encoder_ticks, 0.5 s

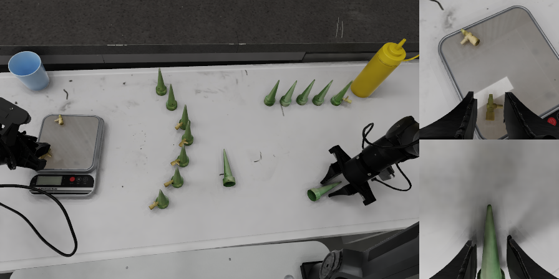R joints -33 105 -46 16 54 26, 206 -371 16, -11 32 -94, -94 -35 -1, 28. L joints 19 86 -37 -51 36 87, 312 296 84, 47 -30 -83, -53 -85 0, 25. Camera 2 5 718, 44 -11 -89, -8 -99 9
1672,3247,1520,2233,2658,2349,28,2262,3021,1632,1468,2453,3034,25

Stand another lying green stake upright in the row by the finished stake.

1672,3247,1521,2234,2657,2345,0,2262,3021,1632,1468,2453,3034,24
